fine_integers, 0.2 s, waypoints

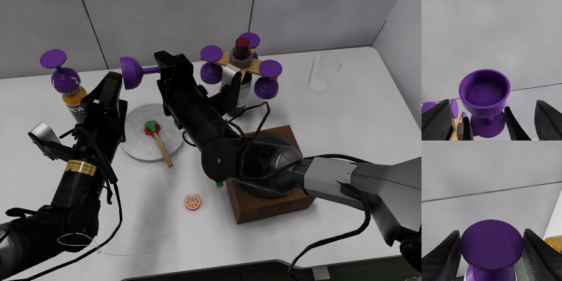R 416 42 274, 91 40 -10, -14 7 -99, 49. L 364 119 285, 95 -30 6, -10 -12 99, 69. Camera 17 1 694, 51 -5 -86, -10 -99 0
41585,4176,27430,-13958,10317,-7729,4934,36385,11933,28511,13671,8616,11216,6934

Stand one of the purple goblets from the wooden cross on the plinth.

41705,4280,27645,-13977,10228,-7734,3916,36390,11930,28497,13682,8618,11199,7016
